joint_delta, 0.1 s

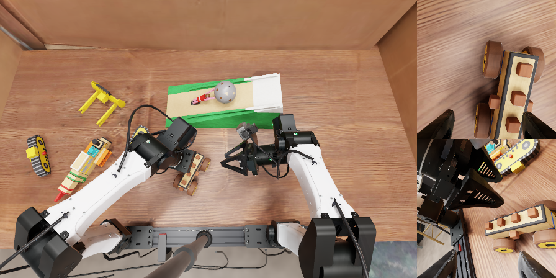R joints 1 82 51 -62 -68 -44, 217 -87 183, -1 92 -38, 67 -28 -69, 43. L joints -41 86 65 -55 0 -20, 238 49 128, 19 -16 -97, -35 -93 9, 51. Camera 53 -33 850, 33 0 -95, -1 -100 0

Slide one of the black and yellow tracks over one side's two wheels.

R496506488498494501501 L580480529460486452521
